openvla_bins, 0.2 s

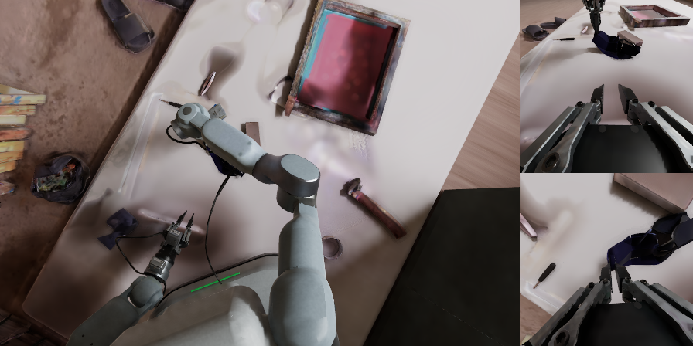R -187 -128 1266, -1 7 100, 52 85 -6, 9. L -251 148 1235, 33 -75 58, 92 39 -2, 25. Camera 1321, 0 -7 -100

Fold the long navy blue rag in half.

128 128 128 128 128 128 0 134 122 130 128 128 131 36
